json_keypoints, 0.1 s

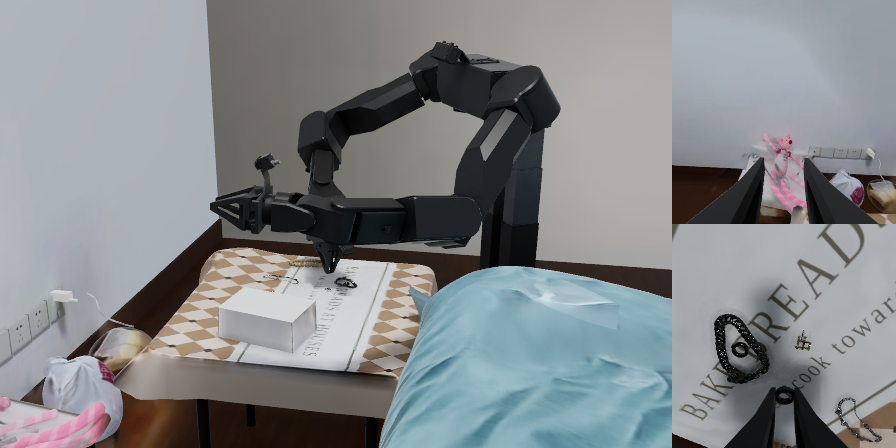R 378 -37 47, 1 -2 -100, 99 14 1, 13. L 711 299 360, 87 -50 5, -50 -87 0, 29. Camera 977 1693 832, -32 -88 -34, -94 34 0
{"right": {"points": [377.1, -34.4, 166.5, 361.6, -39.2, 46.5, 394.7, -34.4, 46.7]}, "left": {"points": [607.3, 358.6, 353.7, 699.0, 277.6, 359.7, 723.6, 320.4, 359.6]}}

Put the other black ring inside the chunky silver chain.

{"right": {"points": [359.2, -36.1, 170.1, 343.5, -39.5, 50.1, 375.0, -34.6, 50.1]}, "left": {"points": [607.4, 358.6, 353.8, 698.9, 277.2, 359.9, 723.8, 320.6, 359.8]}}
